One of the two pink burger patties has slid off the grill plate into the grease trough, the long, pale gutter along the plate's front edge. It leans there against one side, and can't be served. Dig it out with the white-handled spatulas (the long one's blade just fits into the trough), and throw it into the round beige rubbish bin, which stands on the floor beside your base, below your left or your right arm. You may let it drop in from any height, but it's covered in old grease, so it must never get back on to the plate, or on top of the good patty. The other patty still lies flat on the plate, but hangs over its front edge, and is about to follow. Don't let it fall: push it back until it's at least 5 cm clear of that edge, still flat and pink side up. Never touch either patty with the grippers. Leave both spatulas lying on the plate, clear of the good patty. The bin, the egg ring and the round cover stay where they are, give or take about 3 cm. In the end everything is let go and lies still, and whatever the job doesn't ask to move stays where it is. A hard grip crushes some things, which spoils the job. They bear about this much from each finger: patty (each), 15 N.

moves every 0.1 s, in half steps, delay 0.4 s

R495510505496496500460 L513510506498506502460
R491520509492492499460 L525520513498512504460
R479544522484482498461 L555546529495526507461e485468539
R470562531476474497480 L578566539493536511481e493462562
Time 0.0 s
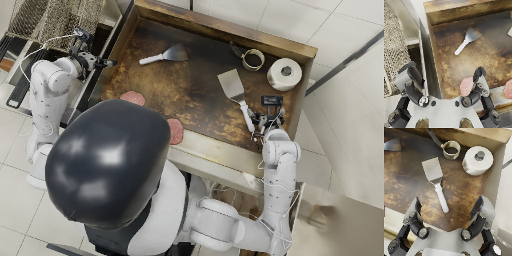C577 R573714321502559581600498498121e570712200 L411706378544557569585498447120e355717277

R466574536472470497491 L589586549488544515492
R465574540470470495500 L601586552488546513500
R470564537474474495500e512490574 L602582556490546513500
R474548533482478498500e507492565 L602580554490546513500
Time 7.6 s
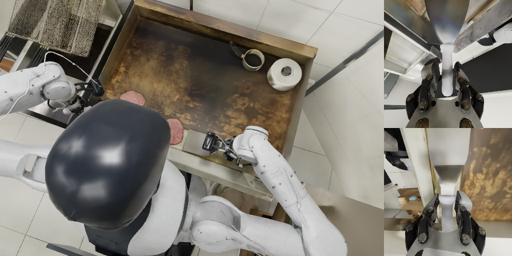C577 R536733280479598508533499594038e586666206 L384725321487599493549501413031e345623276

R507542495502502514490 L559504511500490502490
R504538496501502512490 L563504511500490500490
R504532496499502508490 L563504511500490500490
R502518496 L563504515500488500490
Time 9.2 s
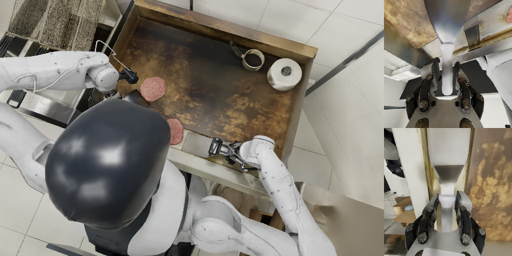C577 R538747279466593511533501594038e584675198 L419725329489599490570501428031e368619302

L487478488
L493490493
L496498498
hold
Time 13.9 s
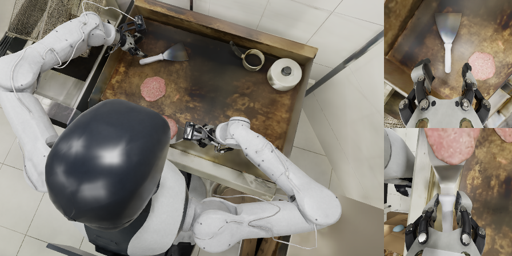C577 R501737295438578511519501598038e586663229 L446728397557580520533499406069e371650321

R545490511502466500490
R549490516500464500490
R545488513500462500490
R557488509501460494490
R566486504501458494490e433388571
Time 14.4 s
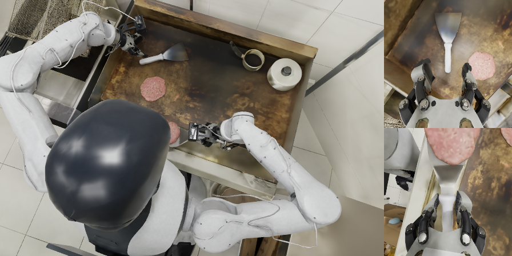C577 R506736295437577502504501600038e585661232 L446728397557580519533499406069e371650321

R579486495499456494490e448428550
R586484488499454494490e466462534
R597482477498456496490
R600480469500460498490
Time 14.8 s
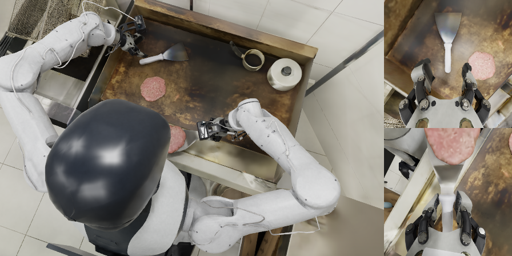C577 R513734297436576486478500598038e579647242 L446728397557580519533499406069e371650321

R601482461500464498490
R598480455500462498490e473460503
R593482444502462496490e477456491
R594482434505464493490
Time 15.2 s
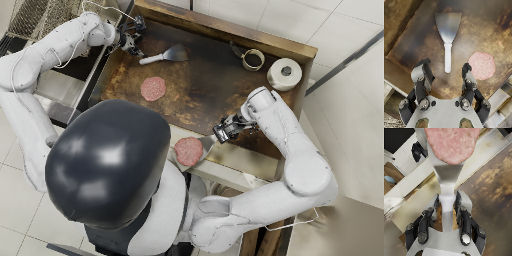C577 R530731293446577467448500585038e573638248 L446728397557580519533499406069e371650321

R583482425507468495490
R574482420507468495490
R566482413509470495490e485452440
R563482411511472495490e475446437
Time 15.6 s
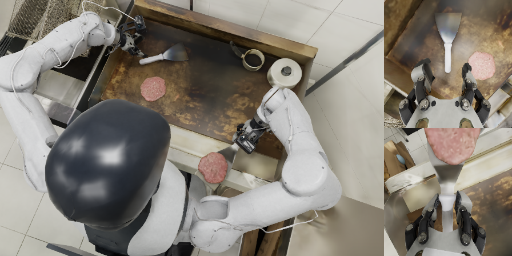C577 R550727283458579454426500567038e570632246 L446728397557580519533499406069e371650321

R565482407509472493490
R561482406509472493490
R552486413509476495490e465456438
R547488421508478497490e453454454
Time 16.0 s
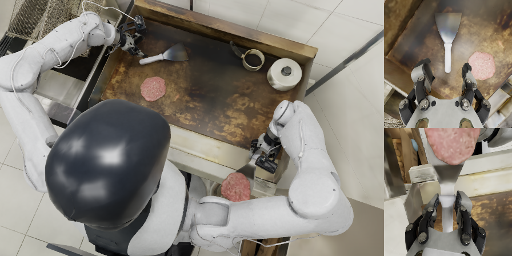C577 R565724266472583451412498547038e569625234 L446728397557580519533499406069e371650321

R542486432505484495490
R533490443504488496490
R520494464504492498490e469476488
R513496475502494498490e469476506
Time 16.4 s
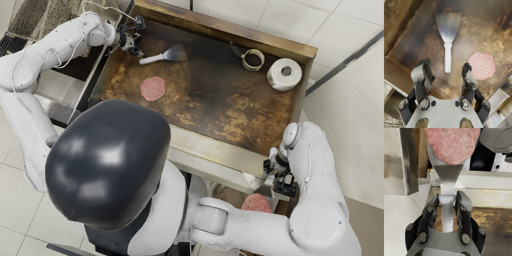C577 R577722249485587453404499528038e564617221 L446728397557580519533499406069e371650321

R508496485
R501498490
hold
hold
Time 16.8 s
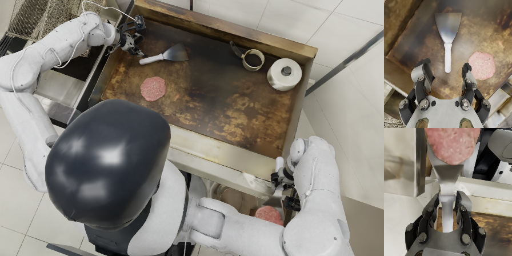C577 R583720240491589456402500520038e559613215 L446728397557580519533499406069e371650321

hold
hold
hold
hold
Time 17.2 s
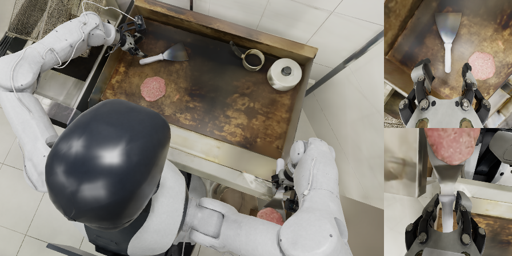C577 R583720239492589455402500519038e556611214 L446728397557580519533499406069e371650321

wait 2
R504474500525500495490
R506448499547500491490
R510424519568502488490
R509418543578504485490e394506353
R513426562580504485490e412522377
R514436566574502484490
R513458564553500490490
R509474561537500494490
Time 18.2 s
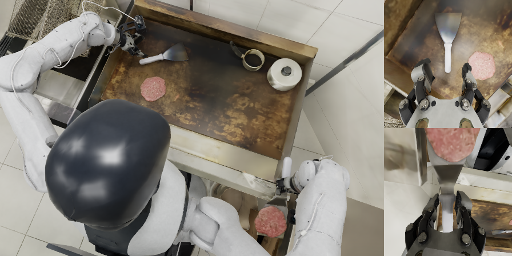C577 R584708243499600496402500518038e543610191 L446728397557580519533499406069e371650321

R504490537518500498490
R501498512e498498502
Re497494508
hold
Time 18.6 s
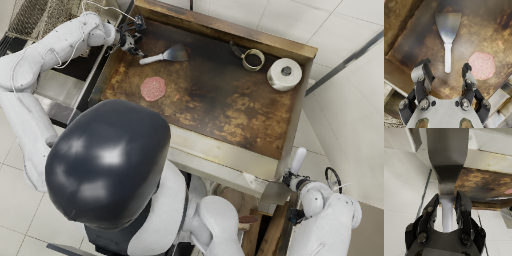C577 R587699254506594533402500519038e533615176 L446728397557580519533499406069e371650321

hold
hold
hold
R493506509492508503490
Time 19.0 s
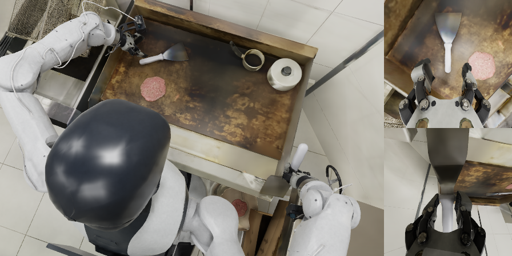C577 R587698257507592538402500519038e534615175 L446728397557580519533499406069e371650321

R486512516485514506490
R466528532466524514490
R453542545451536521490
R443550558445538526490
R443554560444542528490
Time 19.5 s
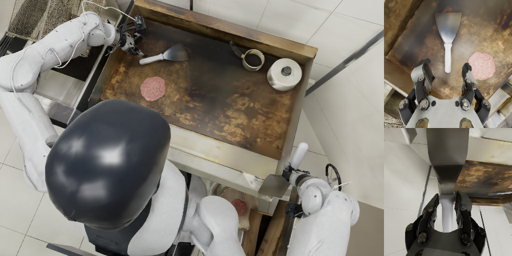C577 R586699258507594535403498523038e535613180 L446728397557580519533499406069e371650321

R444552568452550529490e543502682
R448552570461554528490e535522663
R455546571473560525490
R457544576481566524490
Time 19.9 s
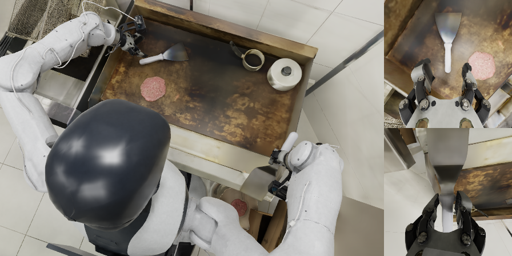C577 R577706267496600503414495551038e543606205 L446728397557580519533499406069e371650321

R459540574487568525490
R459538576489570523490
R465538574492572521490
R469538573494572519490
